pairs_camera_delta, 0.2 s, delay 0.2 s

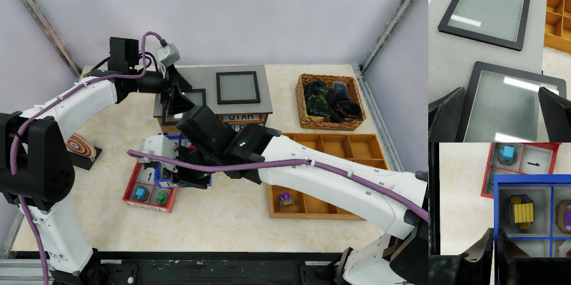R -82 93 573, -71 36 61, -2 -87 49, 4. L -66 -135 693, 94 -2 33, 23 76 -60, 87. Camera 709, -2 -50 -87

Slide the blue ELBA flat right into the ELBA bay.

R: position x=+1 y=+2 z=+1 rotation rx=-0.1 ry=+0.2 rz=-0.2 grip=-4 | L: position x=-8 y=-8 z=+1 rotation rx=-1.5 ry=-2.0 rz=-1.4 grip=+1
